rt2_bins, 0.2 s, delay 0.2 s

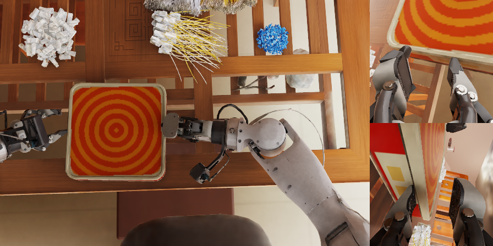R 410 40 66, 14 97 -19, 3 19 98, 42. L 432 299 57, 43 -79 -44, -88 -27 -39, 41. Camera 188 2 1223, 20 0 -98, -2 -100 0

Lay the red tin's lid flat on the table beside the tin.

0 128 131 128 128 128 128 170 128 128 128 129 128 128 170
